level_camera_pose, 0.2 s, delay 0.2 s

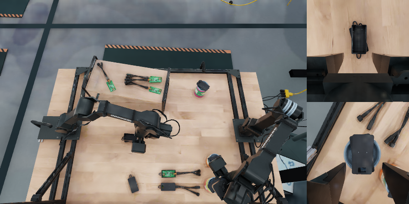R 292 890 39, -15 99 -8, -50 -1 87, 45. L -73 944 255, -30 95 1, 8 1 100, 55. Camera 1027, 1 91 42, 100 -1 0
R573722260485599492450499587045 L482736314470595501508501600055

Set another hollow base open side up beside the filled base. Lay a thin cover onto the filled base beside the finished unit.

R573731260485599493453499588045 L478745314470596502509501600051
